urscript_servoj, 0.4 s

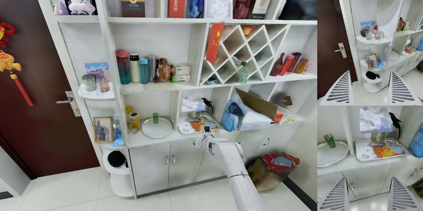R joints -68 0 0 -102 -1 -54 -1, 522 -242 144, 77 -3 -64, -2 -100 2, 119. L joints 132 53 -98 -96 -37 45 -77, 194 635 563, 81 -24 -53, -29 -96 0, 109. Base. Camera -105 27 788, 86 0 -51, 0 -100 0
servoj([-1.1923, -0.0006, 0.0032, -1.7804, -0.0137, -0.9338, -0.0165]) # right
rq_move(2) # right
servoj([2.3007, 0.9180, -1.7030, -1.6772, -0.6420, 0.7882, -1.3501]) # left
rq_move(24) # left
set_base([0.000, 0.000, 0.0000])

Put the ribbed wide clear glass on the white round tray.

rq_move(23) # left
set_base([0.020, 0.000, -0.0245])
